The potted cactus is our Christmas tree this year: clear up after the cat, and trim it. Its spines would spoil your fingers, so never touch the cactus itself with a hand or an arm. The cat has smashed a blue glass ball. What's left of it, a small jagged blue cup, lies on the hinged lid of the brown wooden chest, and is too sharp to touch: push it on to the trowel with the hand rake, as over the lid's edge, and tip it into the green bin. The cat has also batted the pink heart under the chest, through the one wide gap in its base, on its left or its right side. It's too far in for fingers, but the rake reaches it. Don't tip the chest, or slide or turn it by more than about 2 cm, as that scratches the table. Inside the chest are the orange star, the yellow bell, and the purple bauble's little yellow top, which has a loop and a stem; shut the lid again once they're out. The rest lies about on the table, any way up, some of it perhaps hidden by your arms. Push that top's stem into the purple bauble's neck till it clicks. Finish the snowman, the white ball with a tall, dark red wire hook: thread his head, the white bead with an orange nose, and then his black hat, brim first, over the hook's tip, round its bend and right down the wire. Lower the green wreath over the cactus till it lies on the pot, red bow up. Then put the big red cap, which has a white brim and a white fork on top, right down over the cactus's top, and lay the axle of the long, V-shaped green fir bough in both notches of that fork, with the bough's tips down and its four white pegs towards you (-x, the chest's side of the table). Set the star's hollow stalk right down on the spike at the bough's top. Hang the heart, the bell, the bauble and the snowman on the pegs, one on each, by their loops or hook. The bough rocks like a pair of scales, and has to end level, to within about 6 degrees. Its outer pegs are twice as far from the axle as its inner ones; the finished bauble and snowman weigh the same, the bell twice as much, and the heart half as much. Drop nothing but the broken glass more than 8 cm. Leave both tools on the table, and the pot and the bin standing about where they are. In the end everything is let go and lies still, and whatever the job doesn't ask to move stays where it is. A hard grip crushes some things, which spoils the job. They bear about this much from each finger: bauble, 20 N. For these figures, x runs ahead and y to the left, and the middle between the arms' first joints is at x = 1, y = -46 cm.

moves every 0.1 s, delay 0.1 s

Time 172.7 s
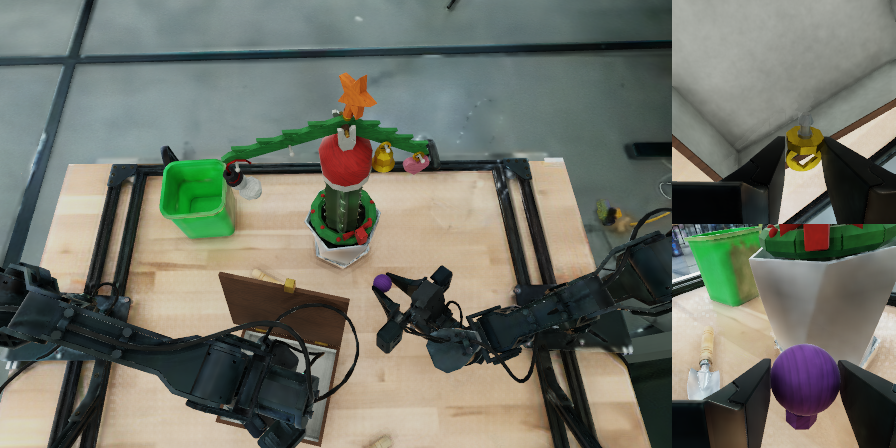C566 R525684299428523565569517571036 L474677245505597478571480432018

R485476464481494522500 L508469507495502484500
R484476464481494521500 L509478499490496484500
R483477464480493520500 L508485491486492485500
R484476465479493520500 L507488484482491485500
R483478465479492519500 L508487481480491484500
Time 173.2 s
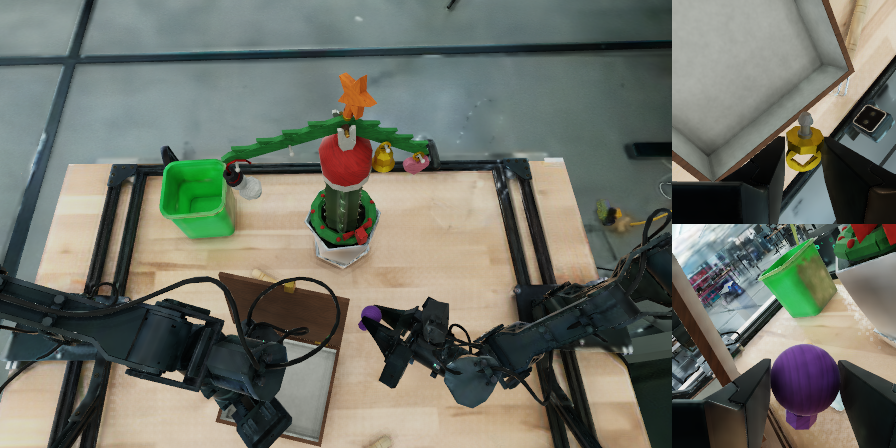C566 R518672281415515551548562562036 L477665245532588466564453440018

R483478466478492519500 L505483483478494484500
R482478466478492518500 L504479485477498483500
R482478465478491517500 L502475485477500484500
R482478464478491516500 L502474485478500485500
R481479465477490515500 L507474480481496490500
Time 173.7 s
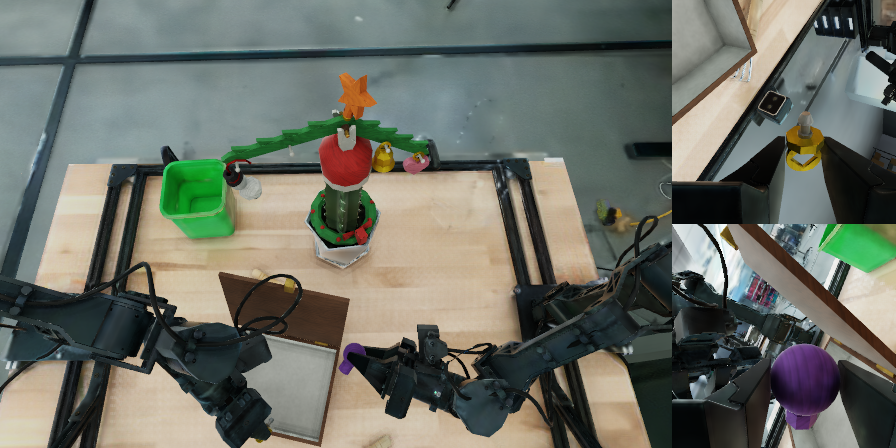C566 R510661264406504534518592536036 L480655237558557442548419468018

R481478465476490516500 L513476477485492494500
R481480468478490514500 L520484479491490498500
R482481471480491512500 L525493485496489500500
R485485479485493509500 L525500493500493500500
R488489484489494506500 L523504499501496500500
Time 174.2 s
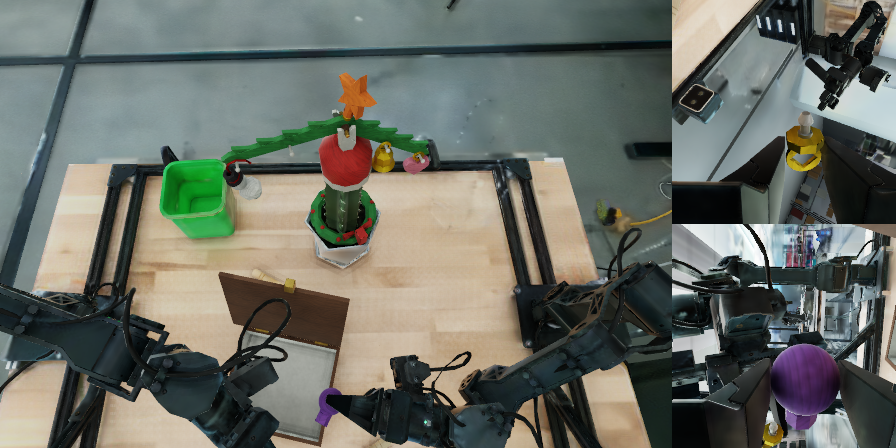C566 R501652247402494520493600500036 L489648228570542442544411489018

R494495491495497503500 L513504500
R498498497 L505501500
hold
hold
hold
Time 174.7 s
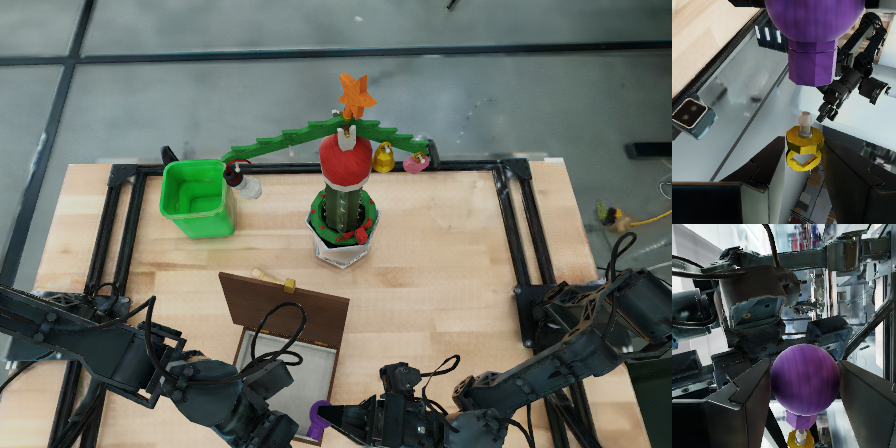C566 R499650244402491516490599492036 L494649228571543444545411489018

hold
L502500504
L504501507500499500500
L505500507
L503501505
L502500503
hold
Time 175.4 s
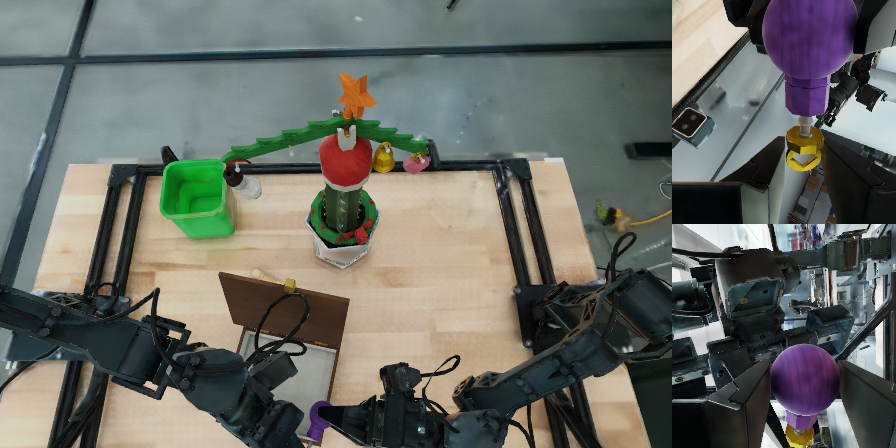C566 R499650244402491516490599492036 L495649231572542445545411490018

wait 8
L500500501
L501500503
L501500503500500499500
L502501505
L503502505
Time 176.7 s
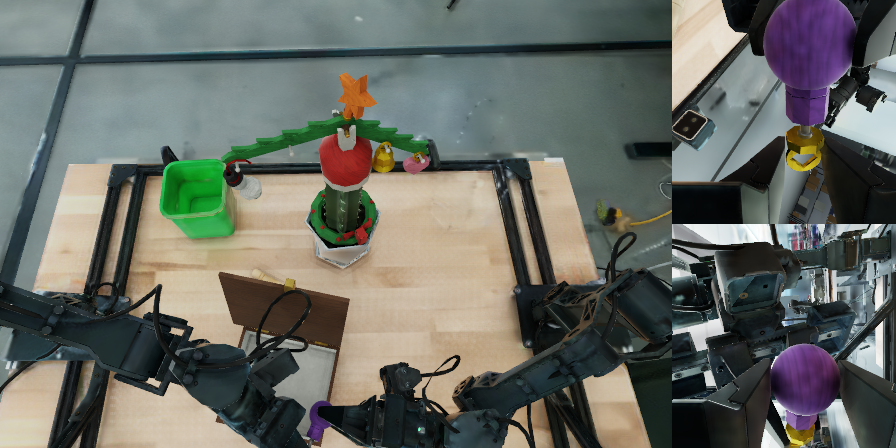C566 R499650244402491516490599492036 L496650232572542445544411490018

L503501505
L503501505
L503501505
L502500504
L501500503
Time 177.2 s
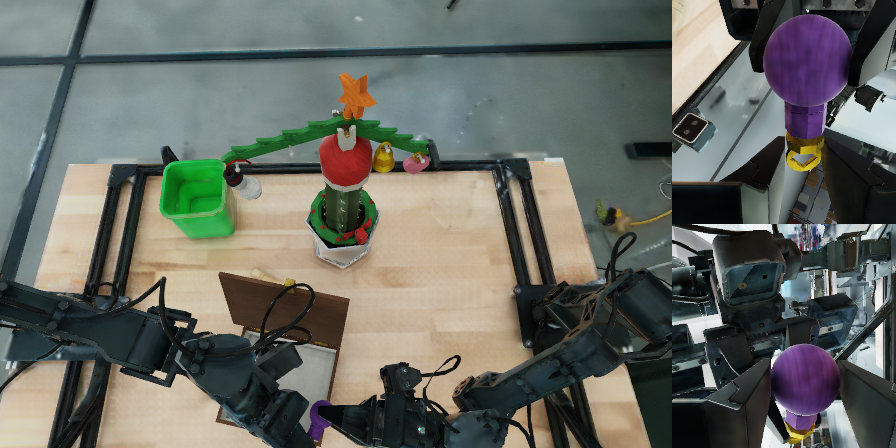C566 R499650244402491517490599492036 L497650234571542444544411490018

hold
hold
hold
L500501501500500500514
L499501500500500500505
L499499501500500500514
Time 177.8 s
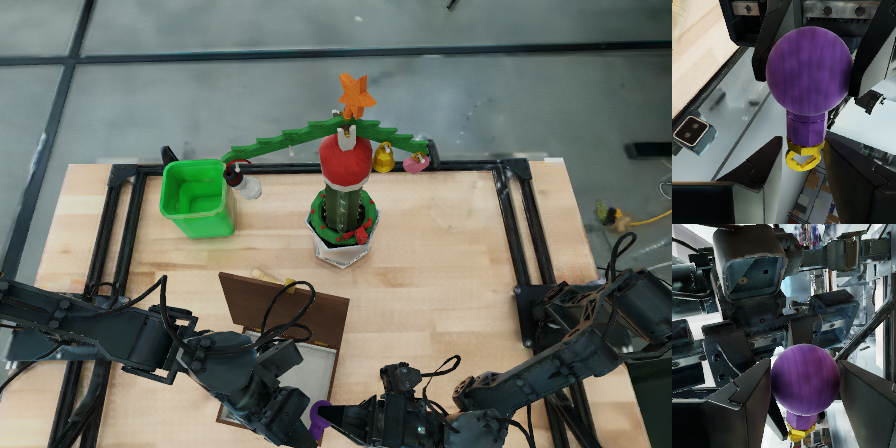C566 R499650244402491517490599492036 L497650235572542444544411490023

L498498502500500500509
L493496507500500500508
L488493510
L480489516
L474486521
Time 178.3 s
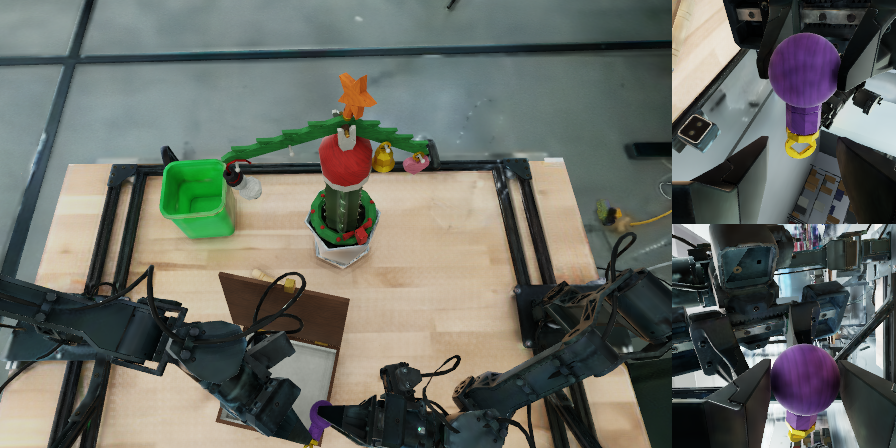C566 R499650244402491517490599492036 L493648238572542445544411490035

R508492503 L468488529506501494500
R516485506 L465491534512502488500
R523478509 L465495537518503482495
R525475510 L466497538521503480495
R521478508 L468500537523503480495
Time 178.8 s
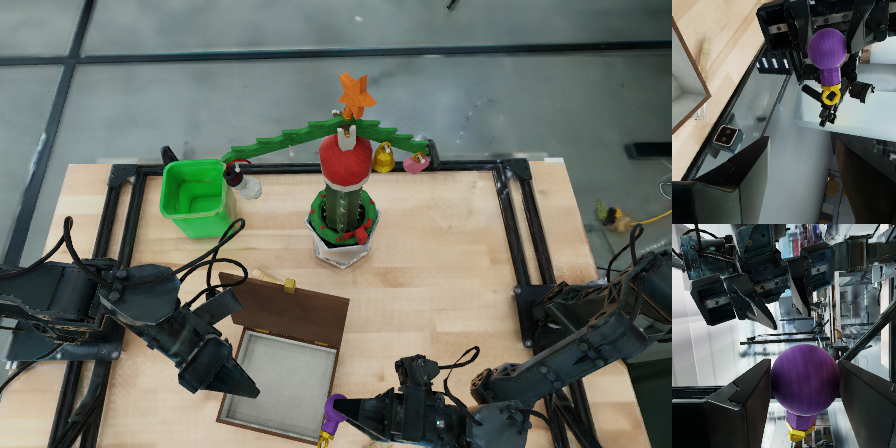C566 R505643247402491516489599492036 L476642253578538450527408472032

R516485506 L470500536523503480500
R508493503 L472503535523502481500
R503498501 L473503534524502482500
L475504533525501483500
L476504532525501483500
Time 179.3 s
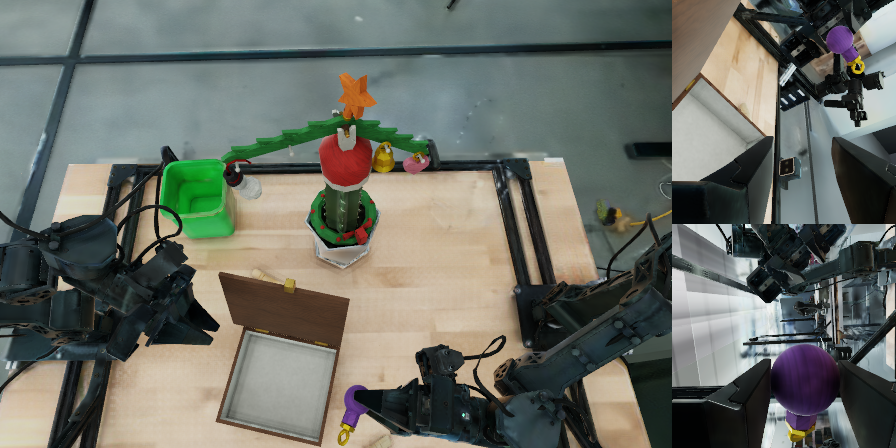C566 R510638249402491516489599492036 L461643271587531461498424435029

L478506532526500484495
L479506530526500485495
L483508529527500486500
L485510528527500487500
L491511523525499488500
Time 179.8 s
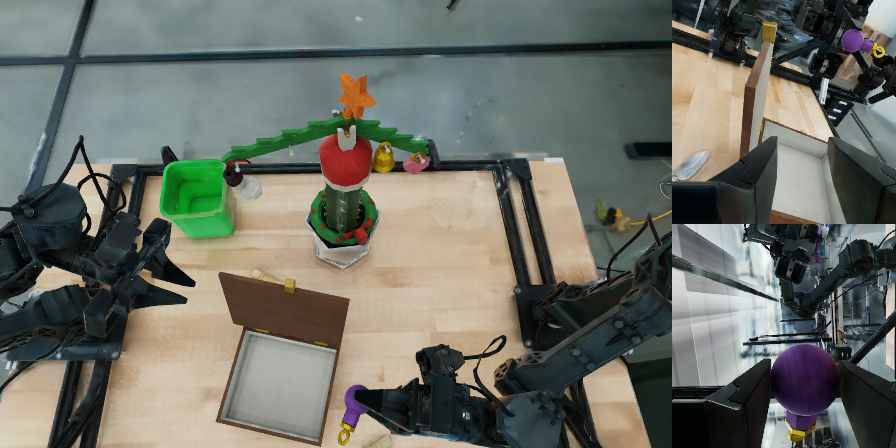C566 R510638249402491516489599492036 L450645286593524473483463408025

L496513519522499490500
L505513511514500494500
L511513506509499496500
L508507501504500498500
L503503501
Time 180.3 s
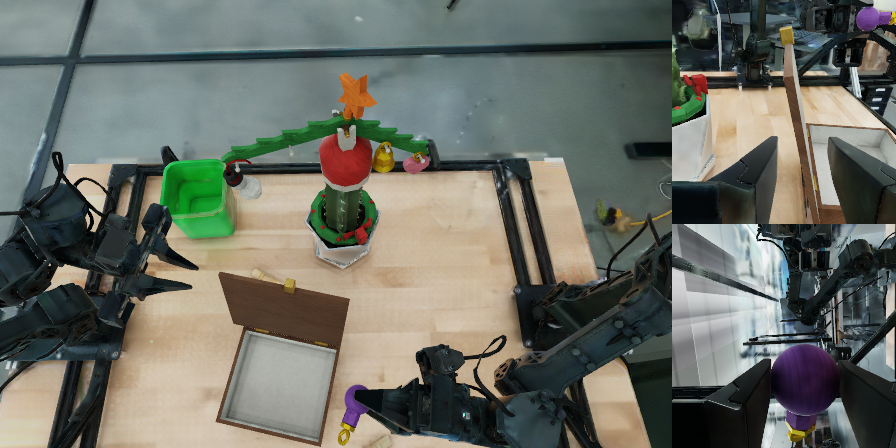C566 R510638249402491516489599492036 L451650292596518480481494402025

hold
hold
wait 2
L509503498
L518506495
L521507494
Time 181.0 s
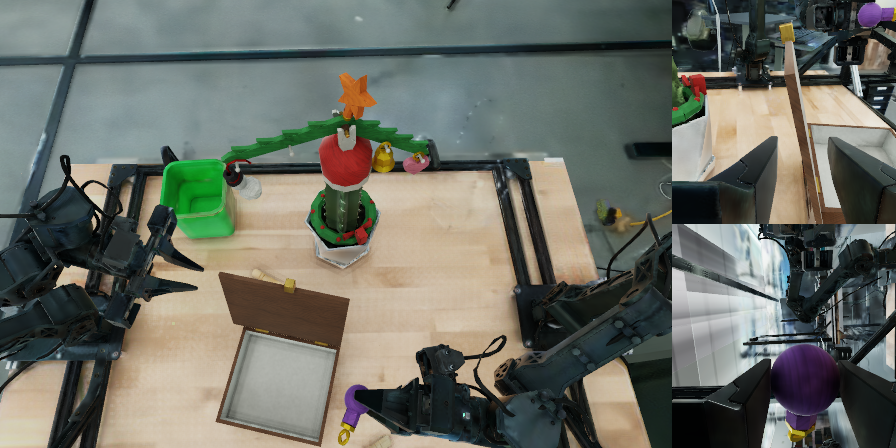C566 R510638249402491516489599492036 L453651291596518479480495402025

L519505495
L518504495500500500494
L517504495500499500494
L510503497499499500494
L503502499
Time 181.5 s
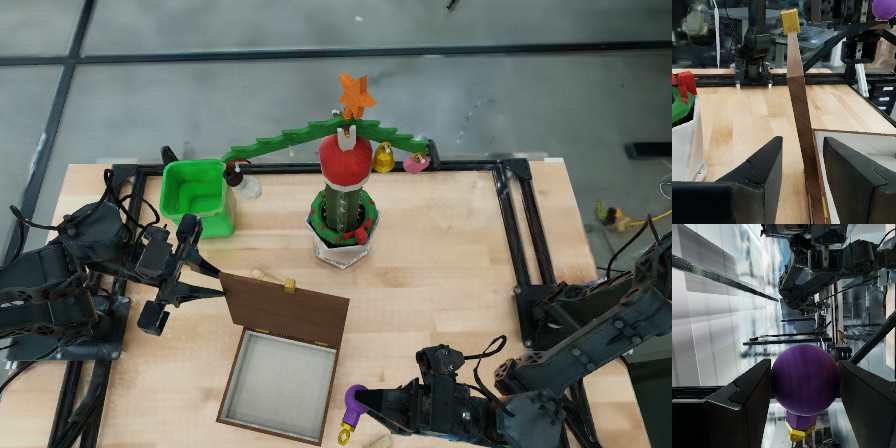C566 R510638249402491516489599492036 L463655290596519480481494402020

hold
hold
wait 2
L498498493505502499500
L497497487509503497500
L495496479513505496500
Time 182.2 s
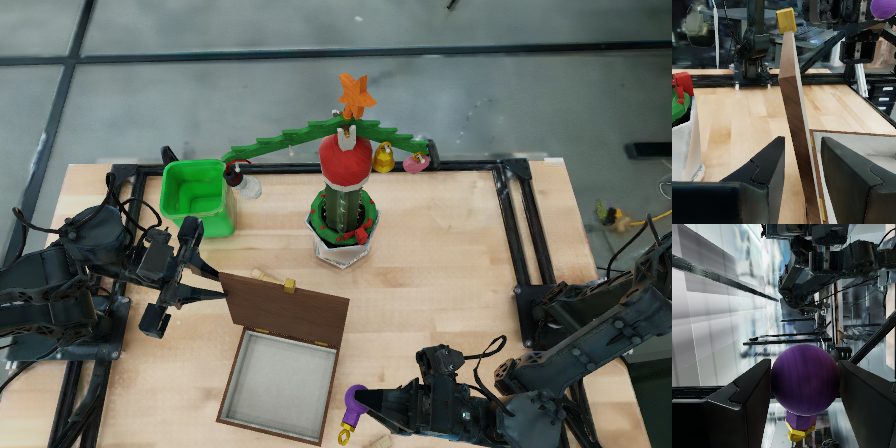C566 R510638249402491516489599492036 L463655288596519479480497402018

L494498476515505497500
L493500469518507497500
L492503466521507497500
L492508466522507499500
L492511467523506499500
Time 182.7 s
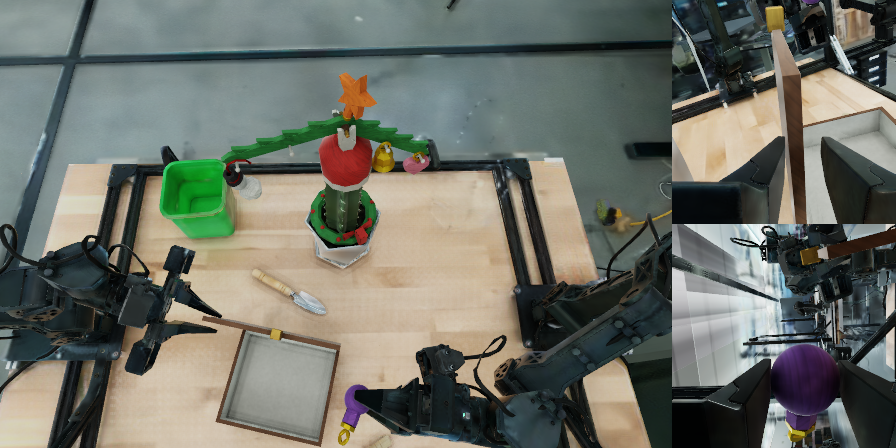C566 R510638249402491516489599492036 L460655273594522475470527409018

L493516469523505500500
L493519470524504501500
L494522473524503502500
L494527474524502503500
L496530479524500503500
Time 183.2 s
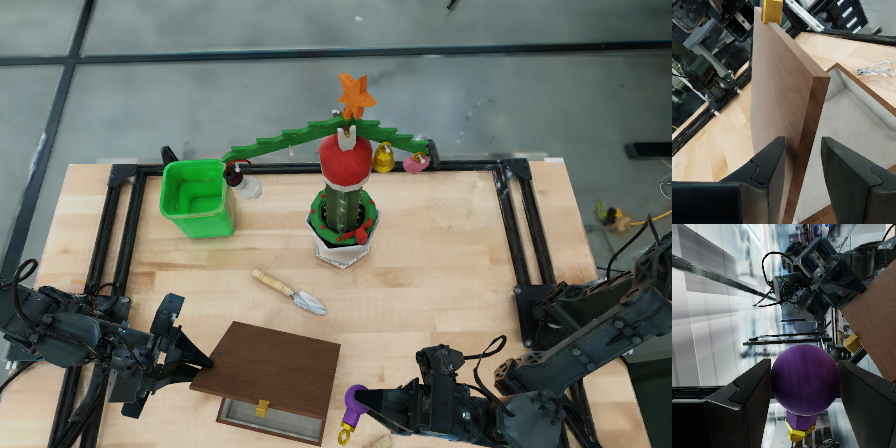C566 R510638249402491516489599492036 L457664258591535478460560431018

L497531482524500503500
L498532487523499503506
L498532490522498503506
L499525494517497502505
L500518496513498501500
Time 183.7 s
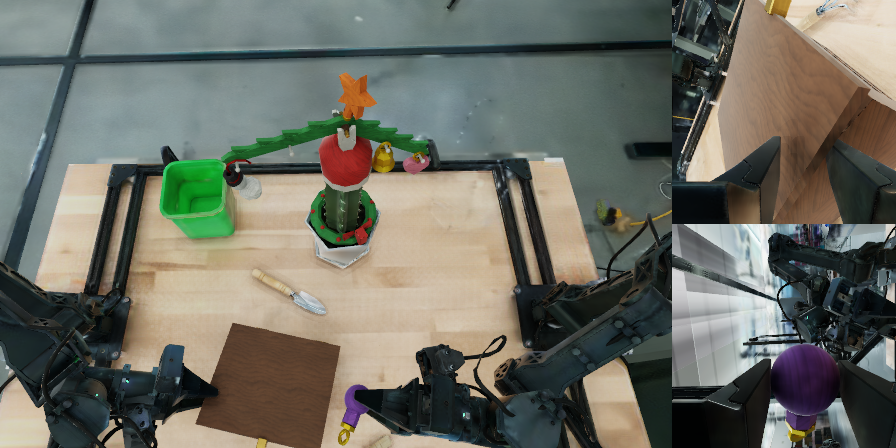C566 R510638249402491516489599492036 L456679250588547495455579459023

L501513498510498501500
L500513498509498501500
L501506499505499500500
hold
hold
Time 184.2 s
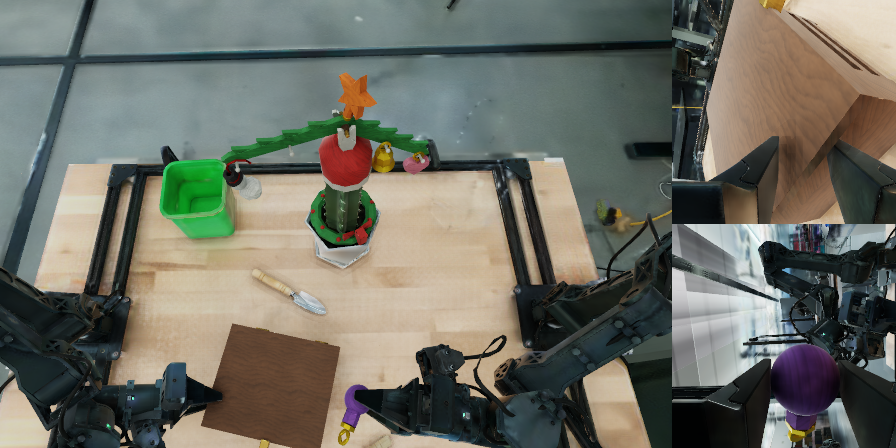C566 R510638249402491516489599492036 L456685249587548504455584469024

hold
hold
R497500501505499496500 L494501499500500500508
R493501503511499492500 L489501500500500500508
R492499506519500490500 L480500500500500500506
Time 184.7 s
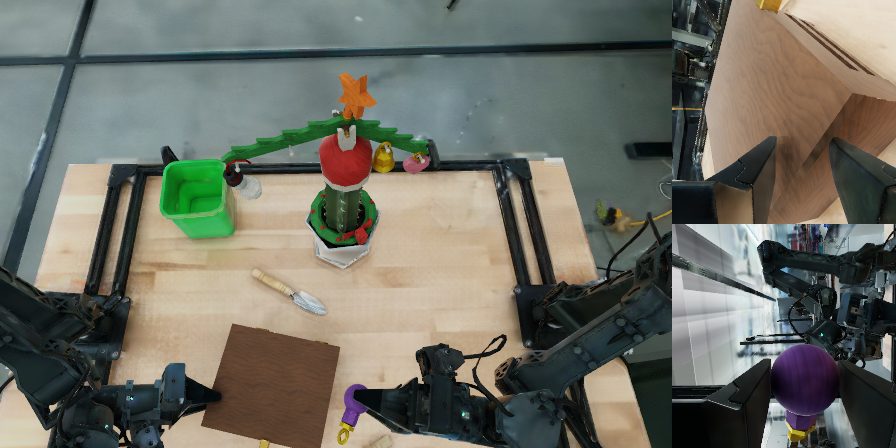C566 R510638249401493516493600496036 L455686249587548504455584470029

R492498509525500490500 L474500499
R493498511528500489500 L474500499
R493497511528500489500 L479500500
R494496513527501488500 L489500500
R495496514527500487500 L497499500
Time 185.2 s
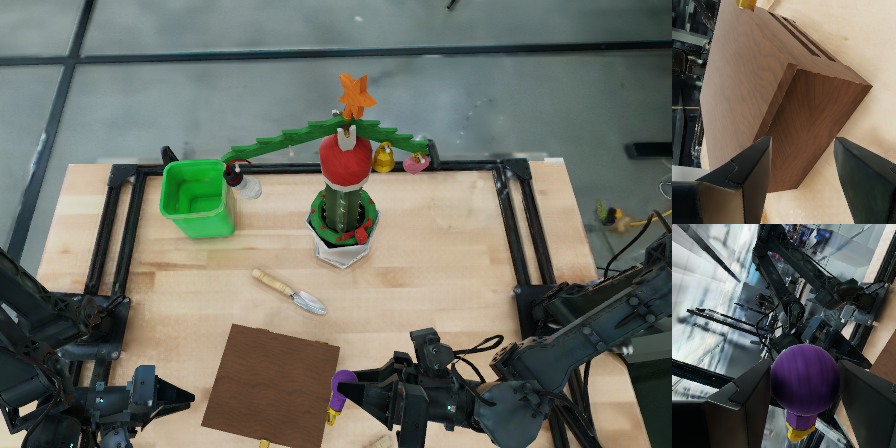C566 R505638254401504515510591540036 L444686248587549504455584470032

R495495515526499487500
R495495515526499487500
R495496515526499487500
R495495516527499486500
R495495516526498486500
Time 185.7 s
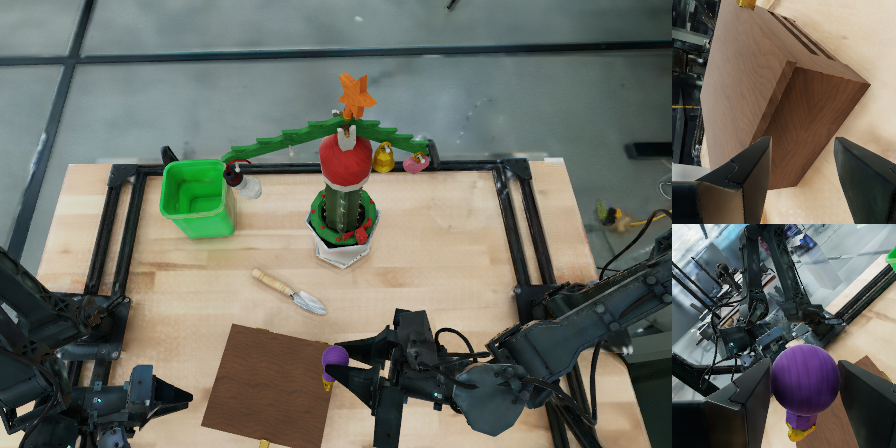C566 R503636262403518519526559576036 L443686248587548504455584470032

R496494517526498486500
R496495517526497486500
R496495517526497486500
R496495516526497485500
R496495516526497485500
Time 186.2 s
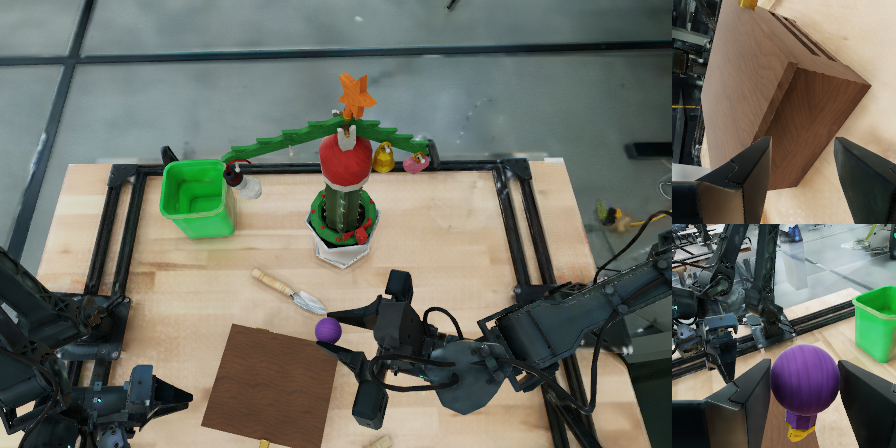C566 R500633270408529525530512595036 L444685248587548504455584470032

R496494516526496486500
R496494517526495486500
R495494517526495486500
R496494517526496486500
R496495516526495486500
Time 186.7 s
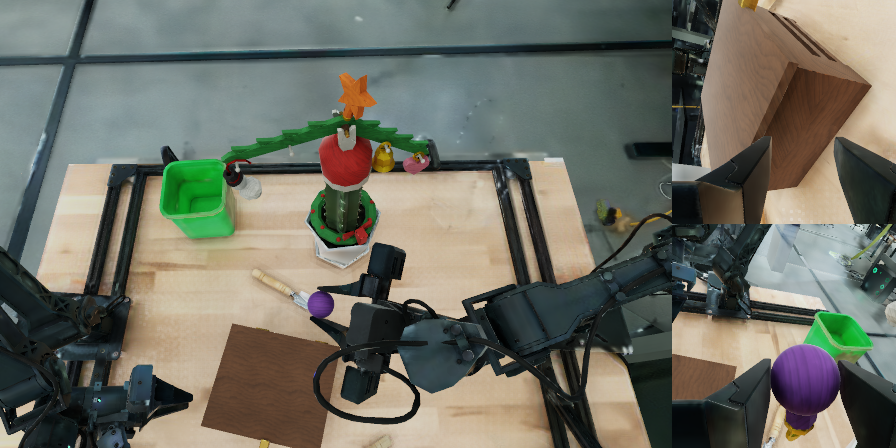C566 R498631279413537534519462591036 L444685248587548504455584470032

R497494516526495486500
R496494516526495486500
R497494516525494486500
R497494516525494486500
R497494516526494486500
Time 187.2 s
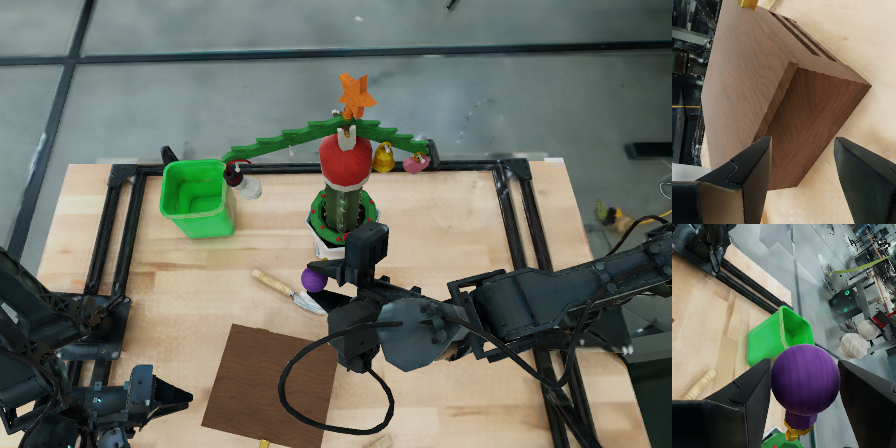C566 R496628287418539542498424565036 L444685248587548504455584470032

R497495516526494486500
R497495516526495486500
R497494515526495486500
R497493514527495486500
R498494514527497487500
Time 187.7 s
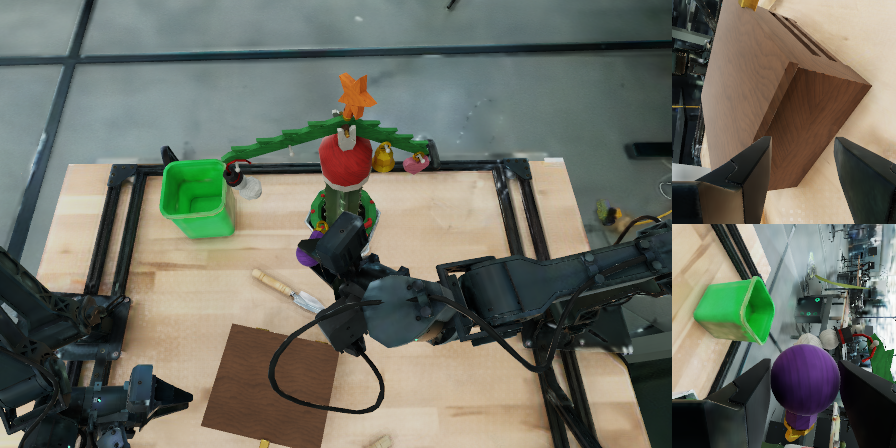C566 R494625295422535551473407523036 L444685248587548504455584470032

R499494514527498488500
R499494514527499487500
R498494514527501487500
R497494515527502486500
R496495515526503486500
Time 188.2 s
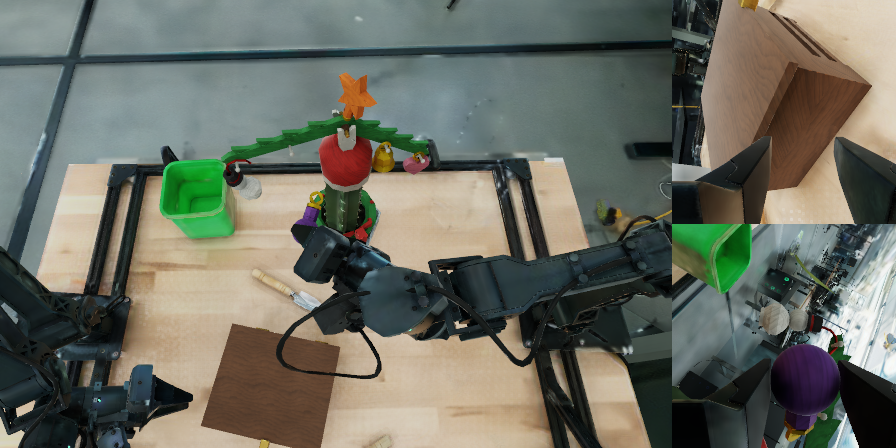C566 R493621302426524563454414478036 L444685248587548504455584470032

R494495516526503485500
R493495516525503484500
R494494517523504485500
R495495518522505486500
R496496516517504491500
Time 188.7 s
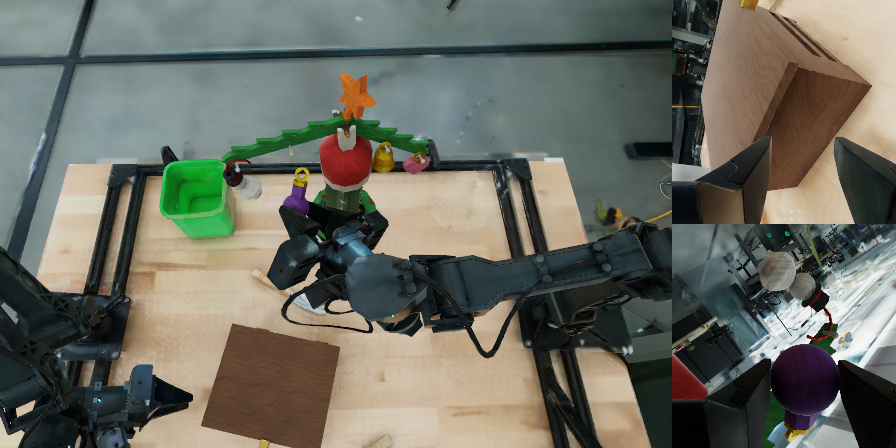C566 R490618310433510574435444449036 L444685248587548504455584470032

R497499514512504494500
R499500508506502498500
R500500503
hold
hold
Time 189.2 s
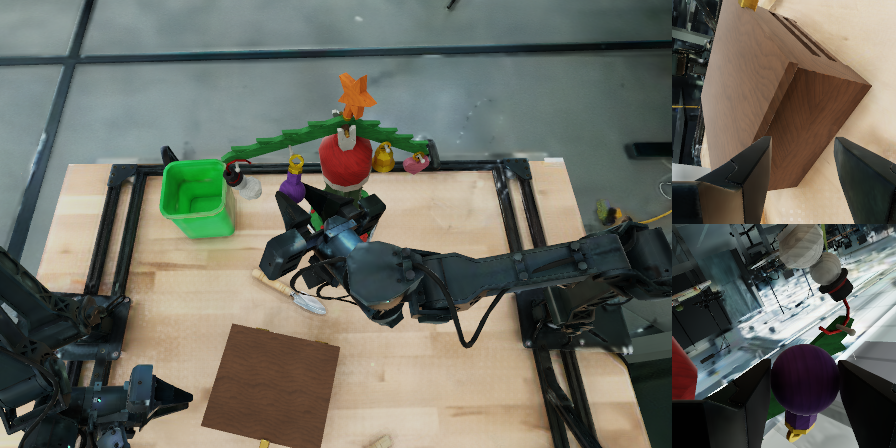C566 R489618315437503578429457444036 L444685248587548504455584470032

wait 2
R498501503
R496504507500500499500
R495505508
R496504508501500498500
R497502504
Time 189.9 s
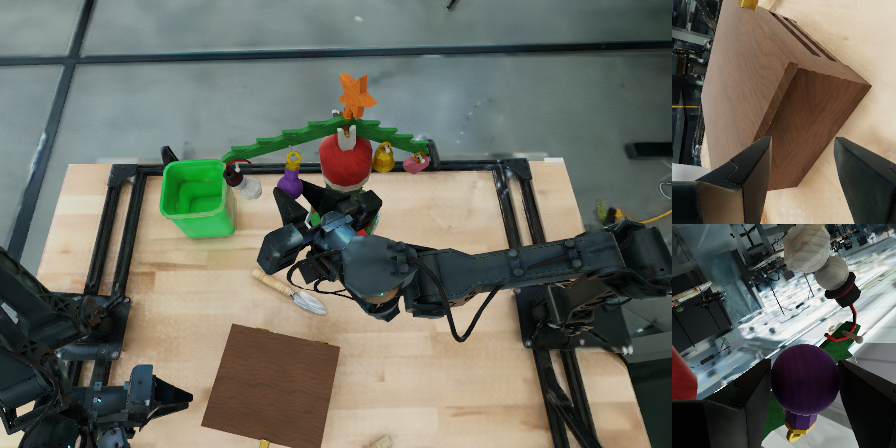C566 R487619317437503578429458444036 L444685248587548504455584470032

hold
hold
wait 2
R501502501
R501503503
R500506505
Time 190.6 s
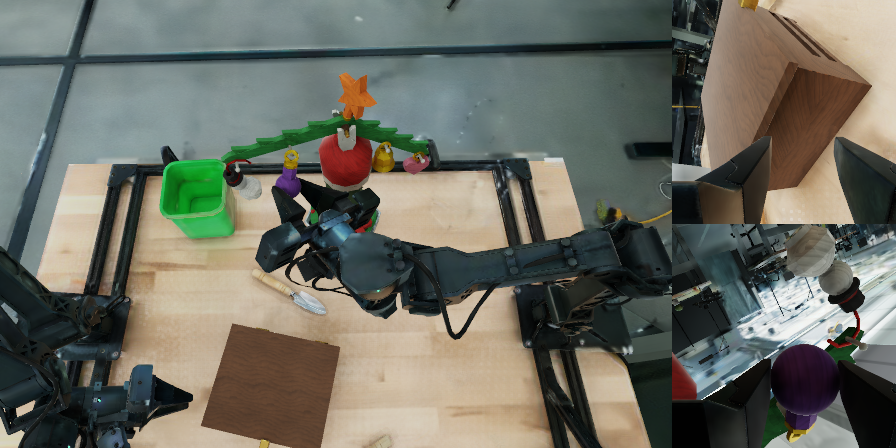C566 R487620318437503578428459444036 L444685248587548504455584470032

R500503506
R499503506
R498503506
R499503505
R499505503
